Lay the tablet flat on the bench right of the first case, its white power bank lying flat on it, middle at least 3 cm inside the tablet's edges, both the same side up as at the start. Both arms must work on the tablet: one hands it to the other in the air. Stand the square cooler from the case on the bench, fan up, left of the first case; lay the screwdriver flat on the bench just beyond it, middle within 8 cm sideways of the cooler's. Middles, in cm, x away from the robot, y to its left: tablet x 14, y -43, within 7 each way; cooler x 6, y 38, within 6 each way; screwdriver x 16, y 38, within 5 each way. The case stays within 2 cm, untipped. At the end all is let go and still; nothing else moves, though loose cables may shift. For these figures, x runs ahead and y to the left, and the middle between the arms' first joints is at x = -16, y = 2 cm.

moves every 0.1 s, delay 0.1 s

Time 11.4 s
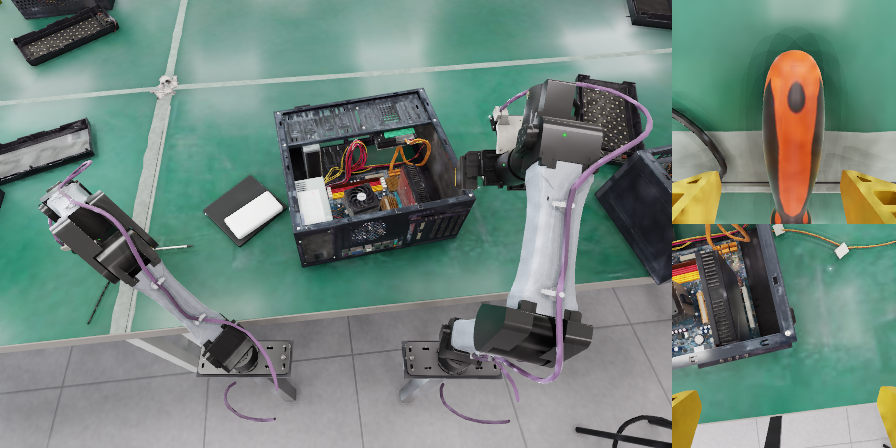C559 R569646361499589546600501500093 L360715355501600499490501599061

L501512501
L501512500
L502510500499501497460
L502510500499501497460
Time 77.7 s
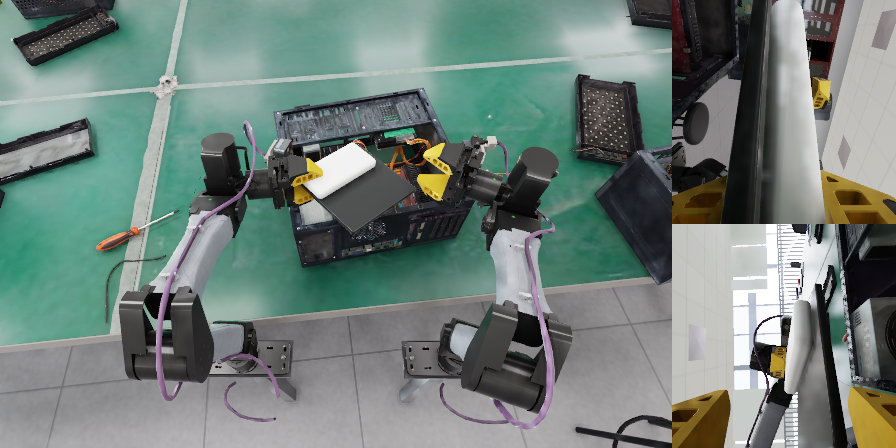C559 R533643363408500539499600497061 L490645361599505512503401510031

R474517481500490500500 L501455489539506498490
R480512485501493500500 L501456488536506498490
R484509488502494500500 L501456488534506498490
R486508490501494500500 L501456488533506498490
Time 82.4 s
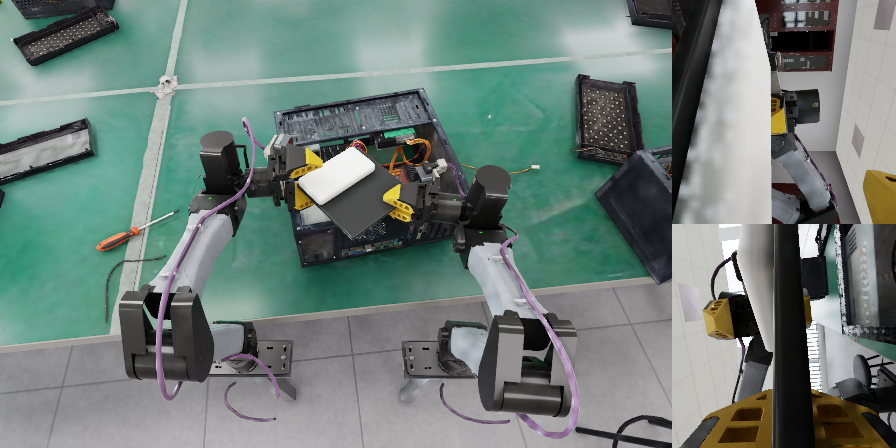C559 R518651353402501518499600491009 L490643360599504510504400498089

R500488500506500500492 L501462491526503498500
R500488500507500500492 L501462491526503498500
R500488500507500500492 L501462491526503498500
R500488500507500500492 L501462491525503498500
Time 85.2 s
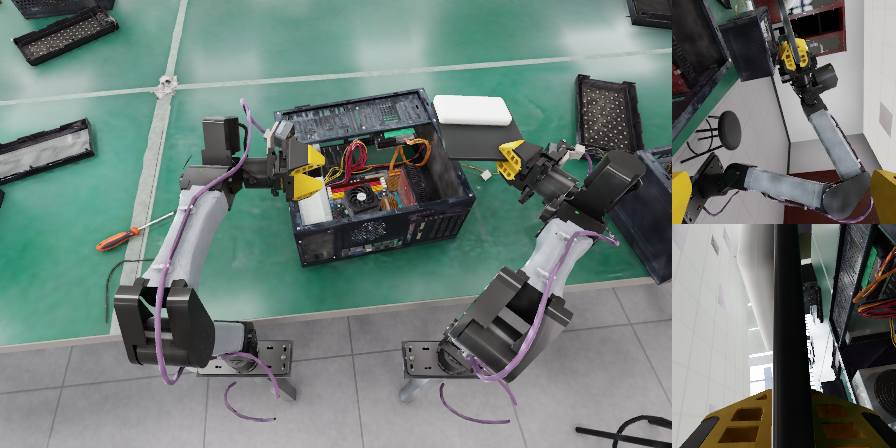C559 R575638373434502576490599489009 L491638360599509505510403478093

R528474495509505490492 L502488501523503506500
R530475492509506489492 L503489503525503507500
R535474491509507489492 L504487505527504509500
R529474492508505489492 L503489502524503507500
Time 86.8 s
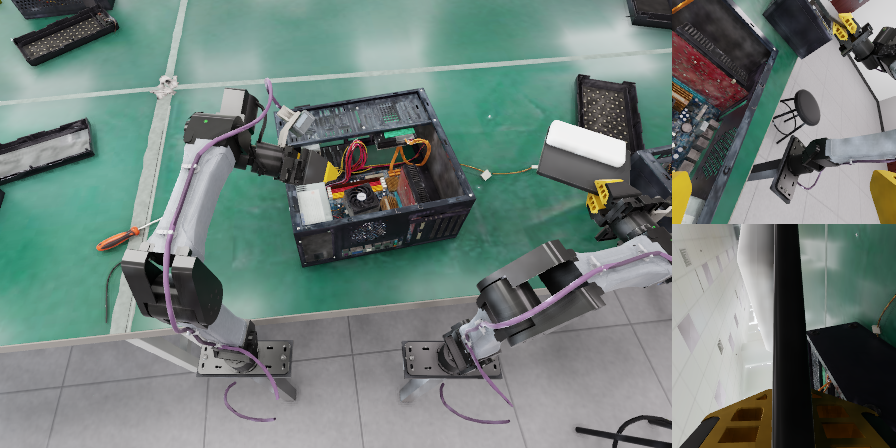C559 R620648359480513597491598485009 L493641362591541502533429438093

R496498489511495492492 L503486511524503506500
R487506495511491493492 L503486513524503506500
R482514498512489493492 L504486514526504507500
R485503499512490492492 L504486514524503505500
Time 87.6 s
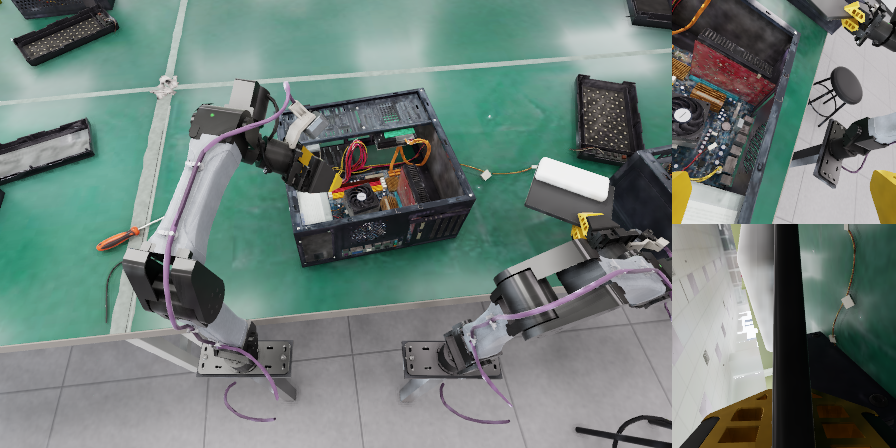C559 R621670354483520597493597479009 L494643363583555505538450422093

R484502503516490495492 L504484517524503505500
R485502503517490495492 L504484517525503506500
R488507504517490495492 L505483518526504507500
R491499504518491495492 L505481518525503504500
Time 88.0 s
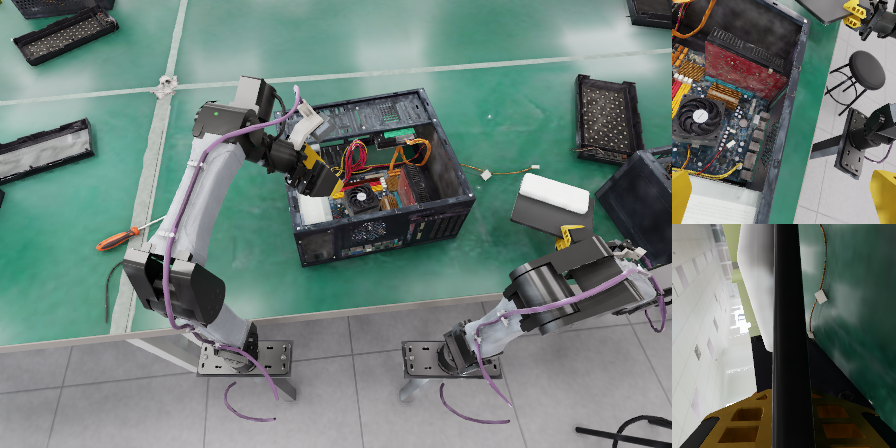C559 R618683354479522595495597476009 L494644363578562508539462416093

R491500504518493496492 L504482519525503504500
R490501503518494497492 L504482520525503505500
R492507504519494498492 L506481520527503506500
R495500505519494497492 L506479520526503504500
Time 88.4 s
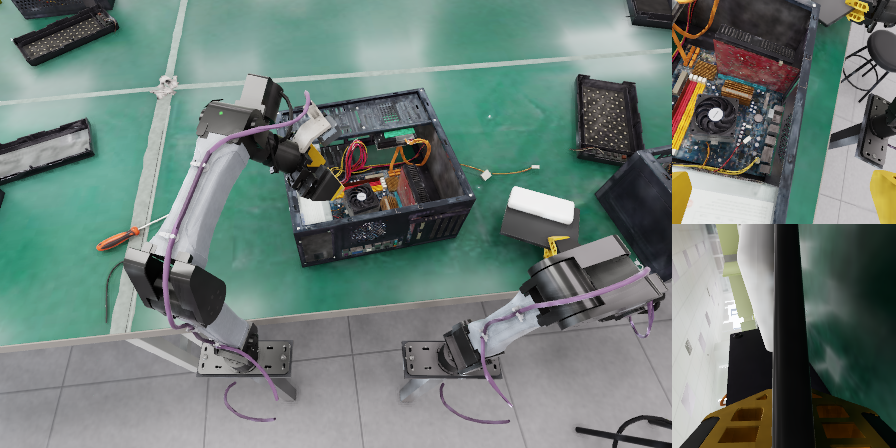C559 R617695354477524594497597474009 L495645364573568511538473411093

R497497506519495497492 L506478522529503506500
R497494506519495496492 L506477525533504507500
R498492506519496497492 L508475527537505509500
R497492506519496498492 L509473530540506510500
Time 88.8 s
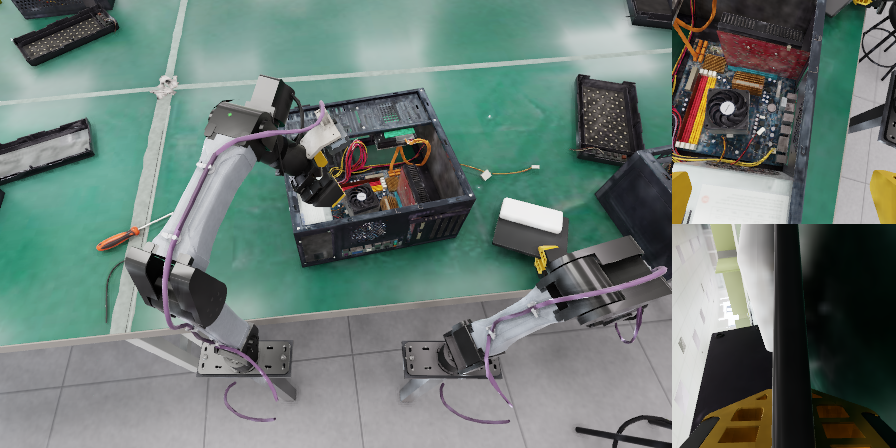C559 R616705353475525594499596474009 L495648363565575514535487407093

R497492505517497499492 L509471532542506510500
R497497505515497500492 L508469532542505509500
R497497503511497500540 L513477539538502510500
R497498502507497500540 L518485545534499512500
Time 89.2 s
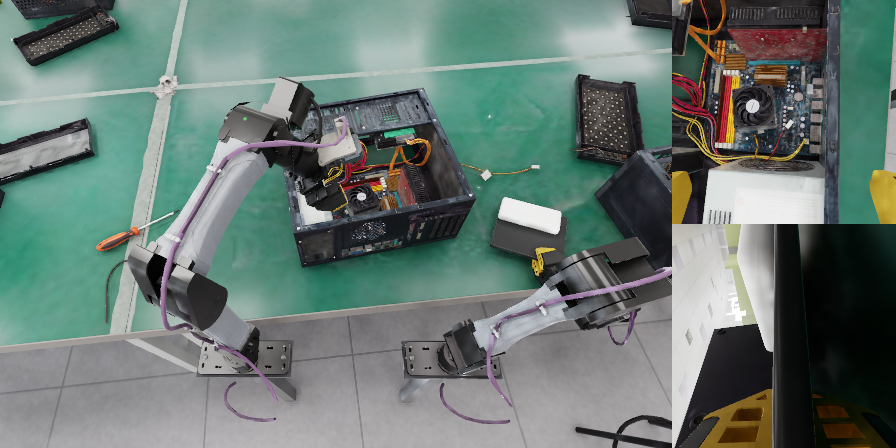C559 R617709354475520595502598480015 L497651366553582523525511404093

R497494502505498501527 L517484543528497507500
R497506501496499501500 L520492548519493505500
R497509501493499500500 L522495551513490502500
R497511500490499500500 L527495551511488500500
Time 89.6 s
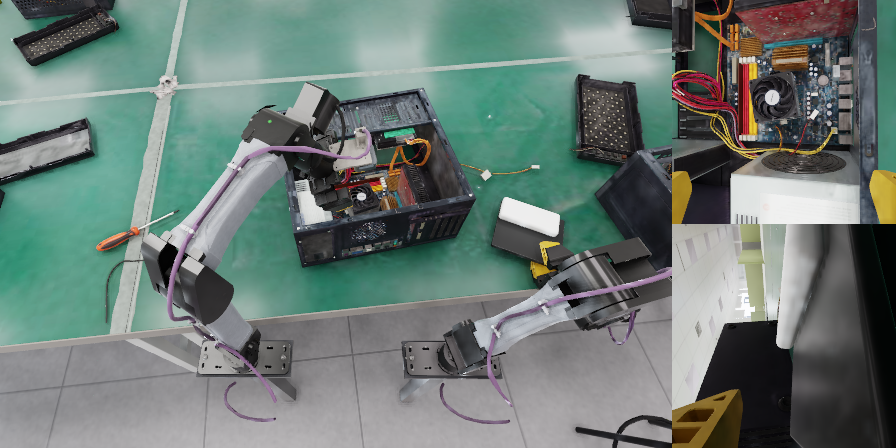C559 R617706354474514596504599487047 L500657371539587530520524405093

R497512500485499498500 L527500545506487500500
R497513500479499497500 L524503540503486500500
R497514500477499496500 L521502535502487499500
R498514498474500496500 L517509529498489500500
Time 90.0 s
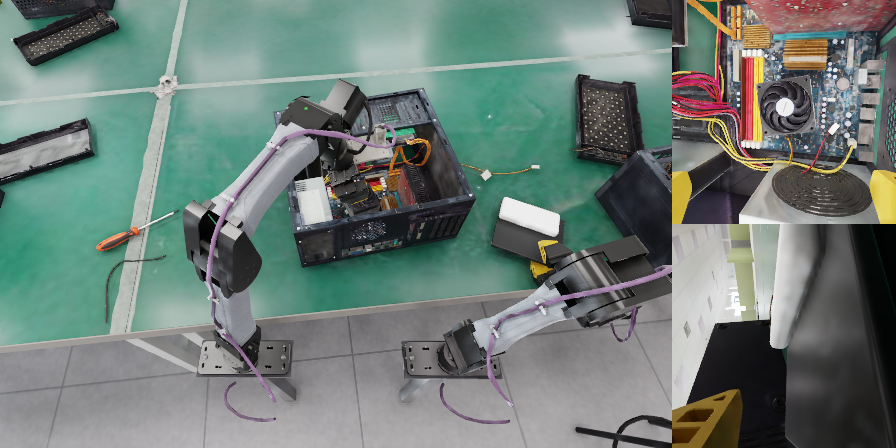C559 R616707355473521594507598480047 L506666380529592526525520405093

R499514497472501497500 L515514525496490501500
R499514496474502498500 L514511522497491500500
R500513491474502499500 L512516519495492501500
R501512486473503499500 L511519517494493502500
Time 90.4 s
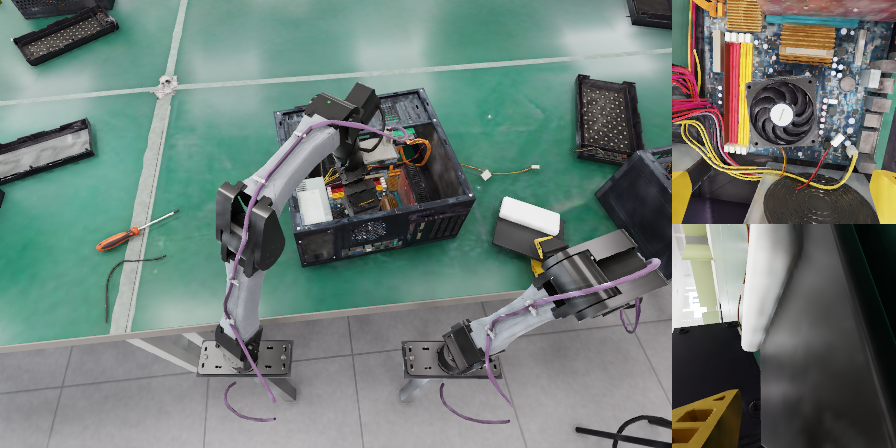C559 R616709356475540588515592463048 L508676383520597515529509405093

R502511484475503500500 L511515517496494501500
R503509475480503500500 L510520516494494501500
R504506469485502502500 L510521515493494502500
R504504464489501502500 L511511516497494499500
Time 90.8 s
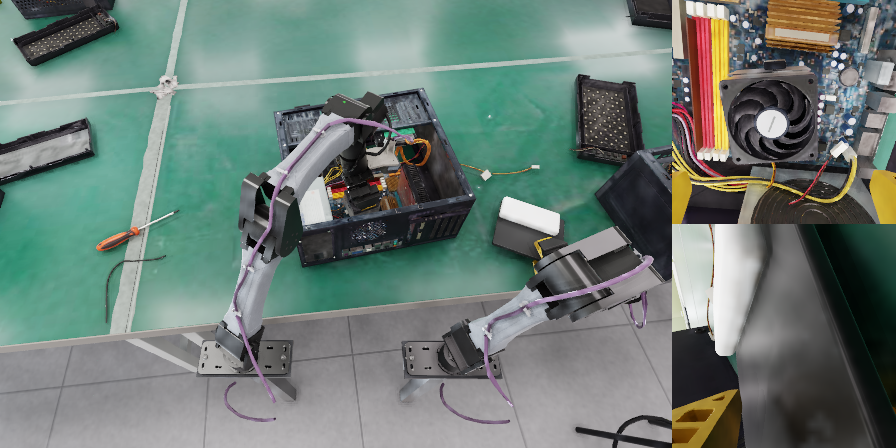C559 R617711354477554581518584448048 L509687384511599502531498405093

R505503460491501503500 L510502512501495497500
R501488466494500504500 L508492510504496495500
R497475474497499505500 L510486513506496493500
R493466482499498507500 L511486514507496493500
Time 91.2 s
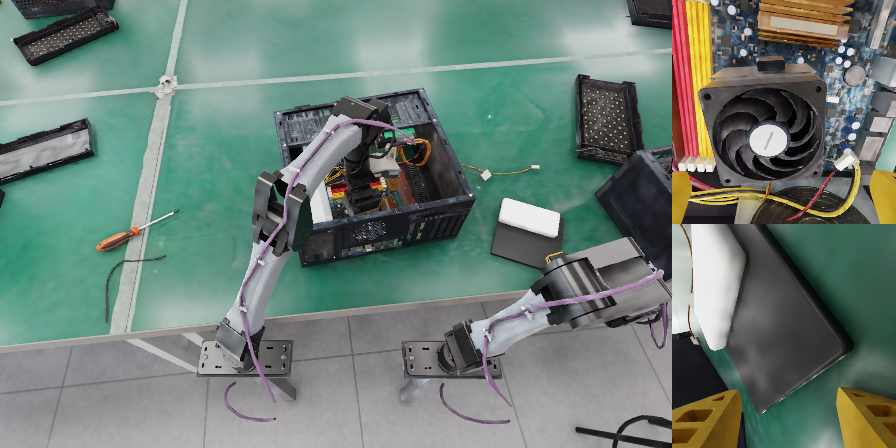C559 R622711343482561577519579442048 L509692384506600494533493406093

R490467487500499507500 L512486515508496492500
R489466491501499507500 L512488515508496493500
R489468492501500507500 L512489516508496493500
R490470493501500507500 L512489515508496492500
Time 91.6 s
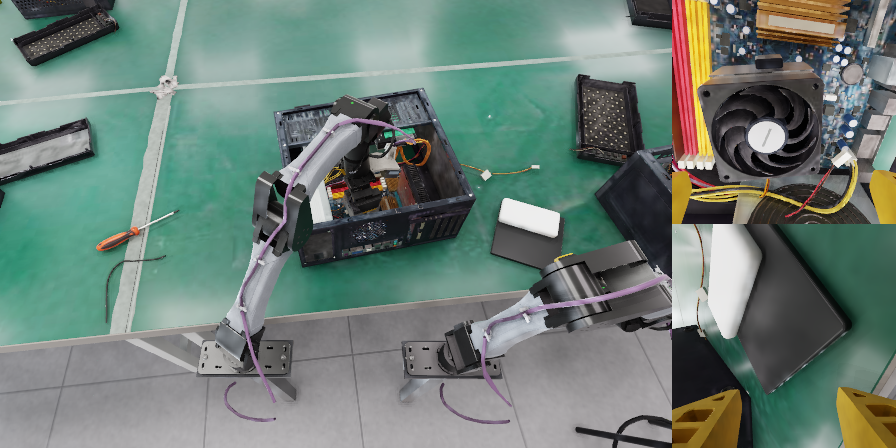C559 R623704340480561576520579442048 L509691384506600494533492406093

R491472494501501507500 L511489516508496493500
R491474495501501507500 L511489516508496493500
R491475496501501507500 L511488516508496492500
R491476496501501506500 L511489516508496492500
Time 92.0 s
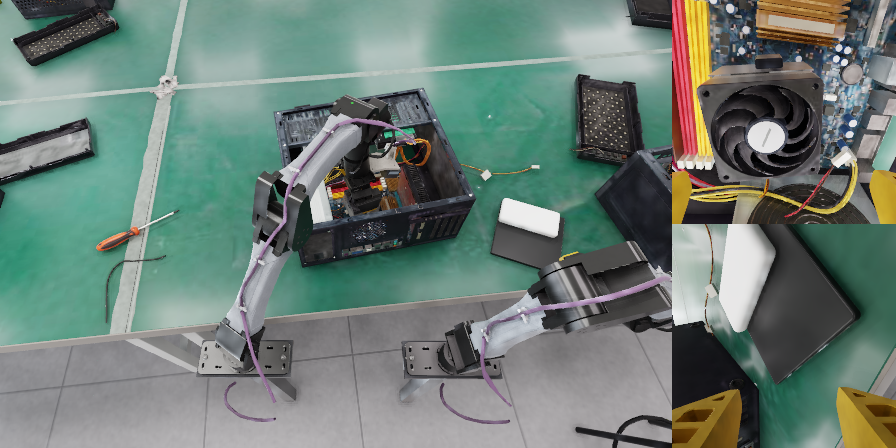C559 R623700338479561576520579442048 L509691384506600494533492406093

R492476496502501506500 L512488516508496492500
R492476495502502506500 L512488515508496493500
R493478496502502506500 L512488515508496493500
R492481498502502506500 L512488516508496493500
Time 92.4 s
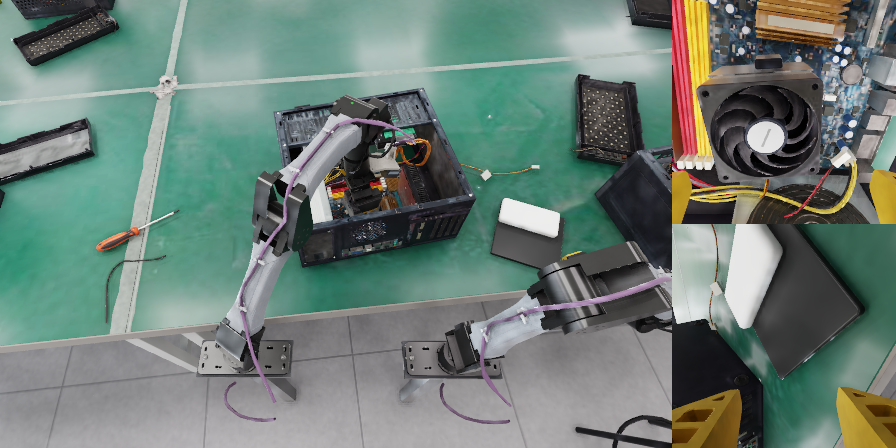C559 R623697337478561576520579442048 L509691384506600494533492406093

R492482499502501505500 L511488516508496493500
R492483499502501505500 L511488516508496493500
R493483500502502505500 L511488516508497493500
R493483500502502505500 L511488516508497493500
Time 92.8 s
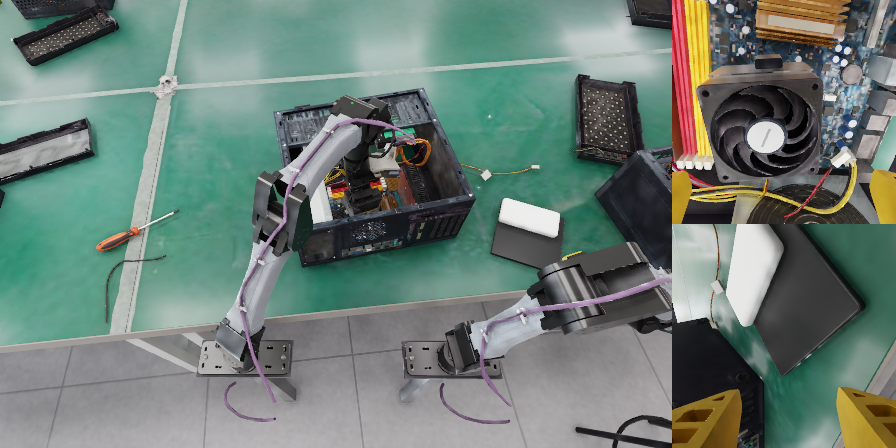C559 R622697337478561576519579442048 L509691384506600494533492406093

R493483500501502505500 L511488516508497493500
R493484500501502505500 L511488516508497493500
R494484499501502505500 L512488516508497493500
R494485499501502506500 L511489515508497493500
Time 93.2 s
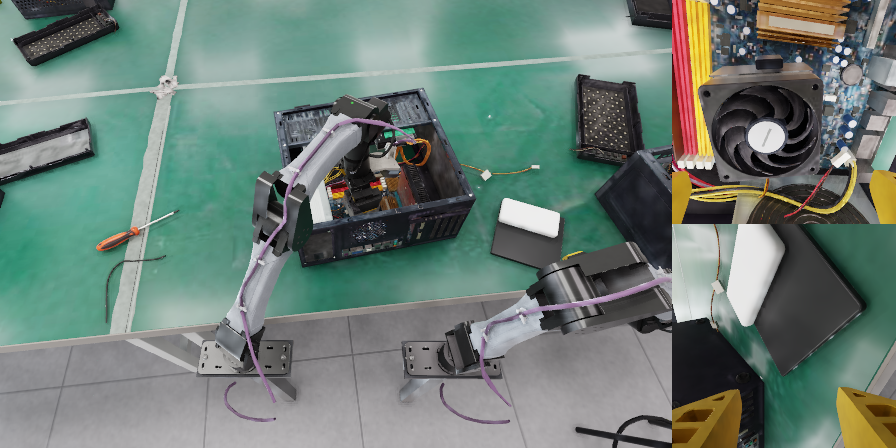C559 R622697337478561576520579443048 L509691384507600495533493406093

R494485499501502506500 L510492513507497494500
R493485500501502506500 L509494512506498494500
R493485499501502506500 L509494512506498494500
R493486499501502506500 L509494512506498494500
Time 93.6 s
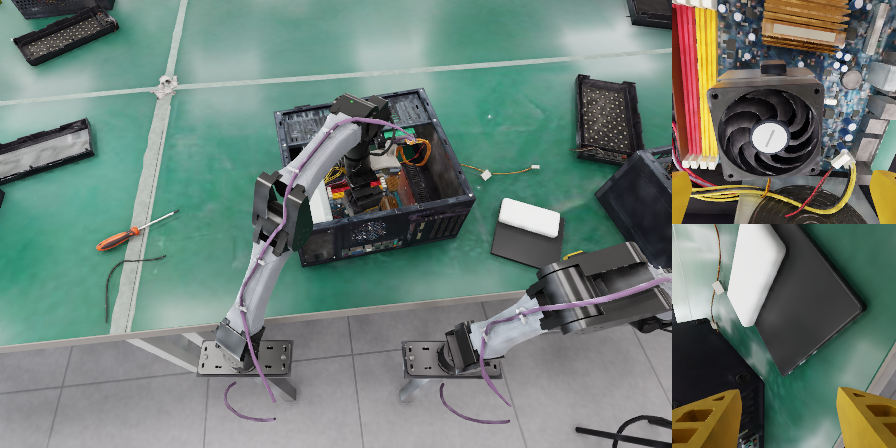C559 R623696337478561576520579443048 L509690385508600495534493406093

R493486499501502506500 L509494512506498495500
R493486499501502506500 L508494512506498495500
R493486499501502506500 L508494512506498495500
R493486499501502506500 L508494512506499495500
R493487500501502505500 L508494512506499495500
